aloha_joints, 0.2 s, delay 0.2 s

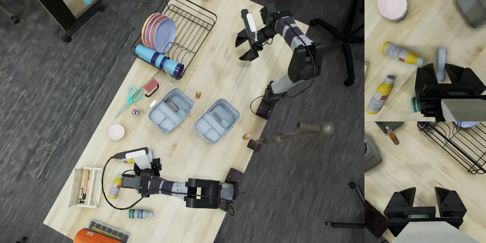R joints -51 87 62 -67 -39 -92, 249 -365 121, 48 42 -77, 65 -76 0, 60. L joints 20 115 77 -43 30 70, 408 299 32, 31 -41 -86, -79 -61 1, 38. Camera 239 257 1244, 9 -16 -98, -90 -45 -1
[0.355, 2.003, 1.349, -0.753, 0.521, 1.229, 0.41, -0.890, 1.514, 1.085, -1.163, -0.689, -1.602, 0.64]

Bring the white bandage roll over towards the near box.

[0.341, 1.997, 1.317, -0.733, 0.495, 1.229, 0.42, -0.890, 1.514, 1.085, -1.163, -0.689, -1.602, 0.64]
